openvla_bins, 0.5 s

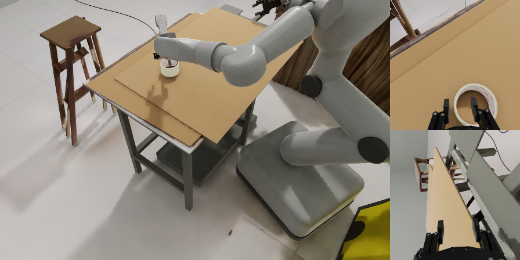R 348 -682 1670, -90 20 39, 43 58 69, 46. L -144 -328 1317, -21 -10 97, 96 -21 18, 35. Camera 913, 0 -64 -77

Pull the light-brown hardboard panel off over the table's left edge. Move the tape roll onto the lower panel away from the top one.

125 133 135 126 129 128 163 123 129 134 127 129 126 124
